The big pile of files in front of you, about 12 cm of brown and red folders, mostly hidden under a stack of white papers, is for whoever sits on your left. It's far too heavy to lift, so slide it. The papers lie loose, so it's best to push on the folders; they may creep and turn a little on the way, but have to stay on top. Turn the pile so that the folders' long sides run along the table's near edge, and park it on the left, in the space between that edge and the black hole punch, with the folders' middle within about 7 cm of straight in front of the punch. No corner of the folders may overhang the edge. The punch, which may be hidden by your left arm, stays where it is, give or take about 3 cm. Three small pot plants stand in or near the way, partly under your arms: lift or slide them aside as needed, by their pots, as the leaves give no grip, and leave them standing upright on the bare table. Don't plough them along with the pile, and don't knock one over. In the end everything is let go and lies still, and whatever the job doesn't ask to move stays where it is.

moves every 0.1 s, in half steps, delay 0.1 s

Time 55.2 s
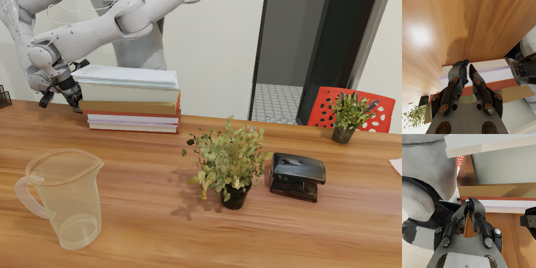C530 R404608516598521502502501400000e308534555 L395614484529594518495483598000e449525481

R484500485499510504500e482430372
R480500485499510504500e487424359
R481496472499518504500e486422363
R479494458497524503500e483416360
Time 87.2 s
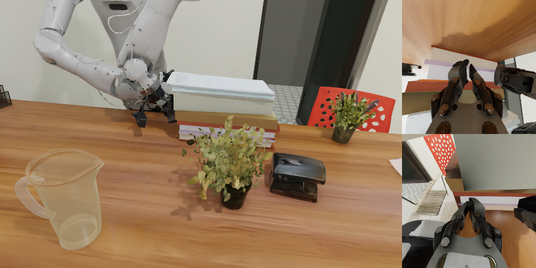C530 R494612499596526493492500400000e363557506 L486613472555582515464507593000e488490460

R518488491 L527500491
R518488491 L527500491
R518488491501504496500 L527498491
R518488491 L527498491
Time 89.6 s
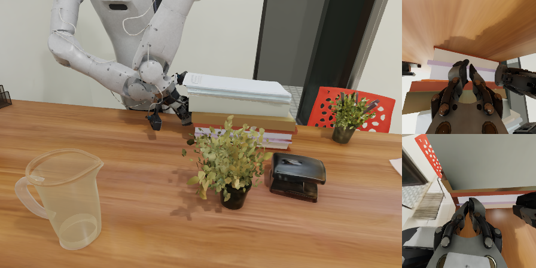C530 R507612494596527489488500401000e376558506 L500613468555582515464507593000e497488460

R518486491 L524498490
R518486491 L524498490
R521486493 L526498489
R519486493500502498500 L526498489
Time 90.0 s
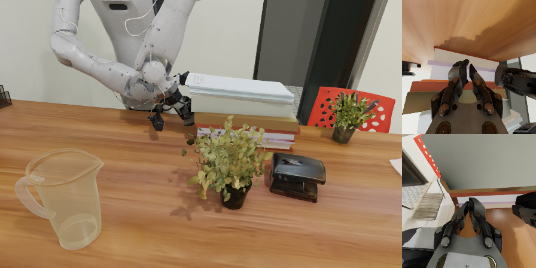C530 R509612493596527489488500401000e378558506 L502613467555582515464507593000e498488461

R519486493 L524498490
R519488493 L524500490
R519488493499504496500 L526498489
R519486493 L524498490
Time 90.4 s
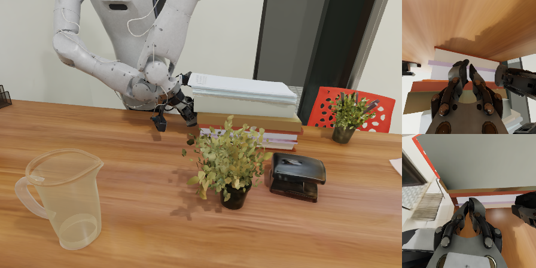C530 R511612492595527488487500401000e380558507 L504613466555582515464507593000e499488461

R519486493 L524498490
R519488493 L524500490
R519488493 L524498490
R519486493 L524498490
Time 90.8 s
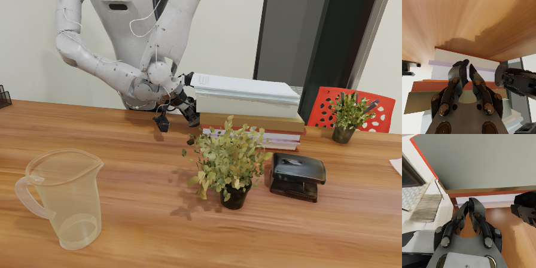C530 R513612491595527487486500401000e382558507 L507613465556582515464507593000e501488461

R519488493501502498500 L524498490
R516488496 L520498491
R512486497 L516500492
R508488498 L513500493
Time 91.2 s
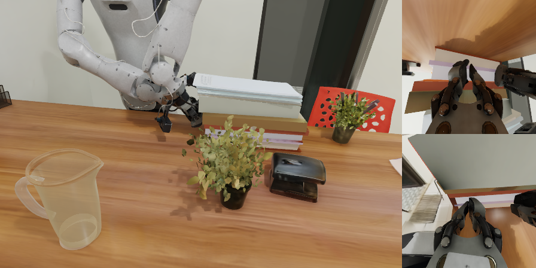C530 R515612491595527486486500401000e384558508 L508613465556582515464507593000e501487461

R508488498 L513500493
R508488498 L513500493
R508486498 L513498493
R508486498 L513498493
R508488498 L513500493
R508488498 L513500493
R508486498 L513498493
R508486498 L513498493
R508486498 L513498493
R508486498 L513498493
R498496500 L505500497
R489506505 L496500501
R486510512 L495500512
R486512518 L493500522
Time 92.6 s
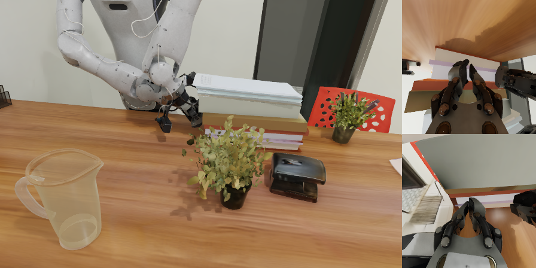C530 R514612491596526486485501401000e384559508 L508613465557581515464508593000e501487461

R496508524500498500500 L496500534502498500500
R503506528 L500502539
R505504521500498500500 L503502526
R508498515 L504502516500498500500
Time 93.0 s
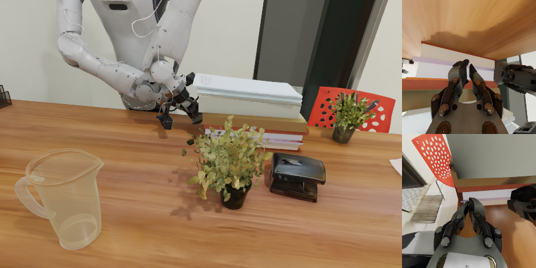C530 R513613495596526487486500401000e383560509 L509612472558580516463508593000e501488461

R507496504 L504502501
R506496500 L506502499
R506494499 L508502498
R506494499 L507500496
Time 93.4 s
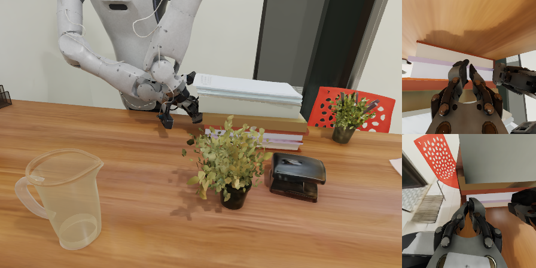C530 R515613497596526487487501401000e383560509 L509613473557580516463508592000e501488461

R505492497 L509500496
R507492494 L511500495
R507492494e502506508 L513500493
R511490493e504506509 L516500492
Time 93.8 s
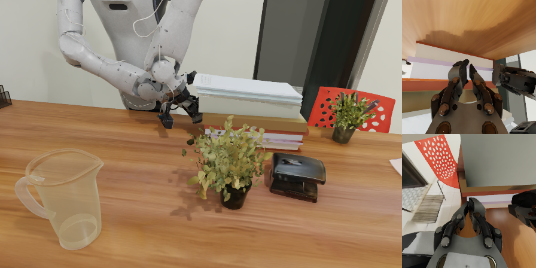C530 R515612497596526488487500401000e384560509 L509613473557581517462507592000e502488461

R510490491 L516500492e517502502
R510490491 L516500490e517502502
R512490491 L518500491
R514492490 L520498491
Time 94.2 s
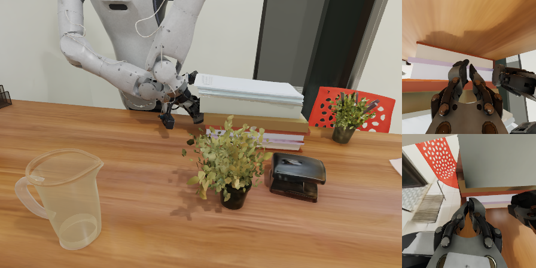C530 R516612496596527488487501401000e385560511 L510613472556581517462507592000e504488461

R516490490 L520498489
R516490492 L522498488
R516490492500504498500 L522500488
R516490492 L522500488
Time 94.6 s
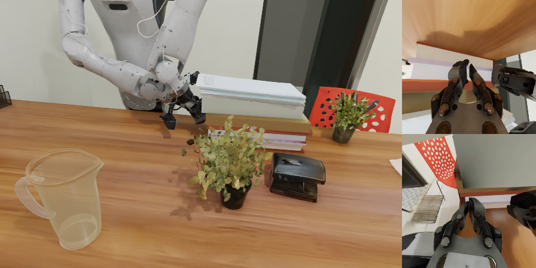C530 R518612495596527488487500401000e387560511 L512613472556581517462507592000e505488461

R516490492 L521498486
R515490492e511504512 L519498487
R515490492e512506514 L519498487
R515490492502504500500 L519500487
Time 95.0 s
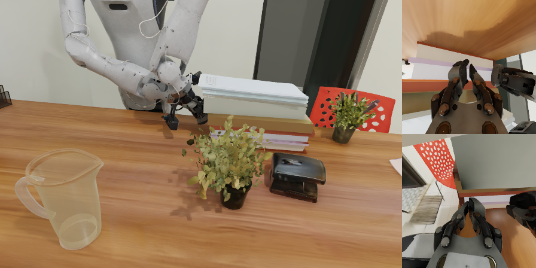C530 R520612494595527487487500401000e389560512 L514613471557581517462507592000e506487462

R516490492 L521500486
R516490492 L521498486
R517488494 L521498486
R517488494 L521498486
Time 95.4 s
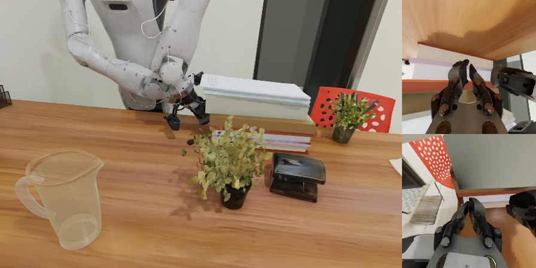C530 R522612493595528486485500401000e391560513 L515613471556581517462506592000e507487462

R517488494500502498500 L521498484
R517488494 L521498484
R517486494 L521500484
R500500500500500500500 L500500500500500500500
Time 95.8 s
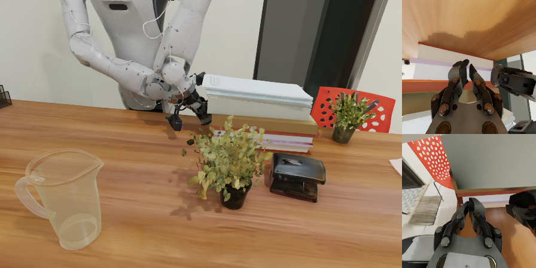C530 R523613493595528485485500401000e393560513 L517613470556581518462506592000e507487462

R500500500
R494500501
R495498503
R494502500
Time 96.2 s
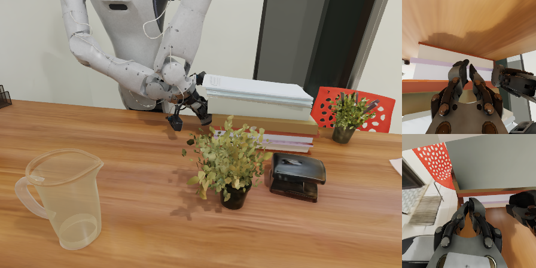C530 R523612493595528485485500401000e392560513 L517613470556581518462506592000e508487462

R497504497
R497504497
R498502499
hold
hold
R498502499
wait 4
R500502500500500498500
R500504500499500496500
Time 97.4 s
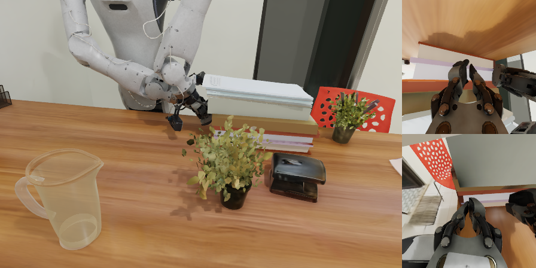C530 R522612493595528485485500401000e392560513 L517613470556581518462506592000e508487462

R503506503 L502500500
R507504504 L502500500498500499500
R511496503 L503500497
R509492502 L505500497
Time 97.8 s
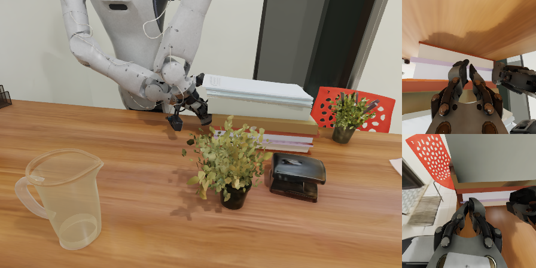C530 R523613493595527485484500401000e392560514 L517613470557581517462507592000e508487462

R509490502 L507500496
R508490500 L507500496
R508488498e502504510 L509500494
R507488496e502506510 L511500493
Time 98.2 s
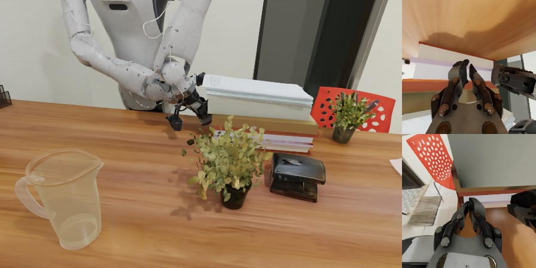C530 R524613493595527485485499401000e393560514 L517613470557581517462507592000e508487462

R509488496 L513500493
R511486495 L515498492
R513486495 L516498492
R513486495 L516498492
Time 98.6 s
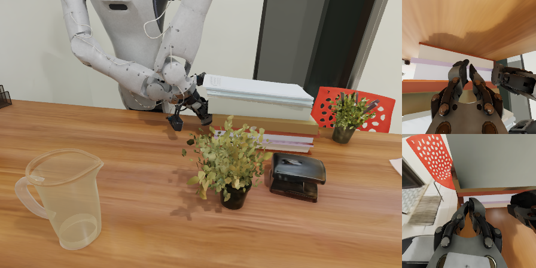C530 R524613493595528486485500401000e393561515 L518613470556581517462506592000e508487462

R513486495 L516498492
R515486494 L518500491
R515486494501504496500 L518500491
R516486496e512502514 L519498493
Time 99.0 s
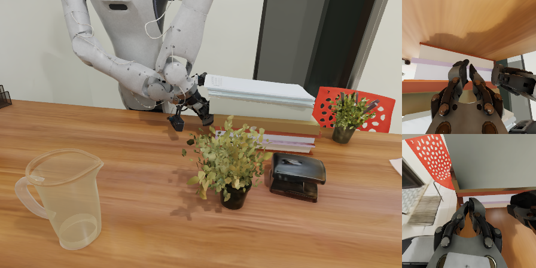C530 R525613492595528485485499401000e395561515 L519613469556581517462506592000e509486462

R516486496 L519498493
R516488496 L519498493
R516486496 L519498493
R516486498 L519498493
